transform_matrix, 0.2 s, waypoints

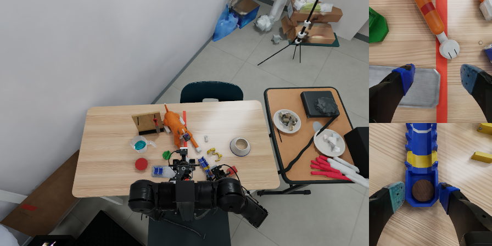R 191 -145 21, 63 35 -69, 49 -87 0, 38. L 247 8 68, 50 -1 -87, 0 -100 1, 52. Camera -122 -6 1276, 46 1 -89, -2 -100 -1
right matrix: 0.606 0.486 0.629 0.191 0.338 -0.874 0.350 -0.145 0.720 0.001 -0.694 0.021; gripper: 0.038
left matrix: 0.865 -0.005 0.501 0.247 -0.001 -1.000 -0.007 0.008 0.501 0.006 -0.865 0.068; gripper: 0.052

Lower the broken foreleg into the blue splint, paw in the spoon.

right matrix: 0.607 0.486 0.629 0.190 0.338 -0.874 0.349 -0.146 0.719 0.001 -0.695 0.025; gripper: 0.000
left matrix: 0.863 -0.081 0.499 0.249 -0.071 -0.997 -0.038 0.003 0.501 -0.003 -0.866 0.068
